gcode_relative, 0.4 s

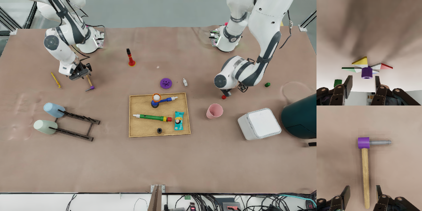R 285 -489 48, -11 -3 -99, 49 -87 -2, 46. L 325 576 37, -36 71 -61, -89 -45 0, 41. Camera 829 28 933, -34 -2 -94, 0 100 -2

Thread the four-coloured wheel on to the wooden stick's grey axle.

T1 G91 G1 X-1.4 Y-0.5 Z-9.0 A0.0 B0.0 C0.0 S45.5
T2 G91 G1 X-3.0 Y6.7 Z-5.7 A0.0 B0.0 C0.0 S40.1
